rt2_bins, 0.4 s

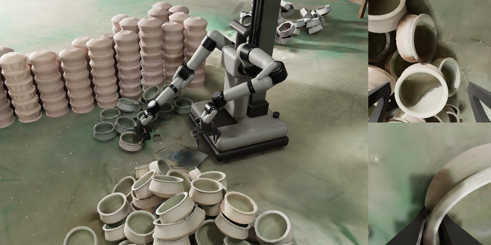R 561 -116 45, 18 1 -98, 98 0 18, 13. L 330 344 296, 1 9 -100, -100 2 0, 89. Camera 898 1551 1334, -29 -77 -56, -94 35 0

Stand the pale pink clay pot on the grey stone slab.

0 120 131 161 128 128 128 255 128 128 128 128 128 128 5
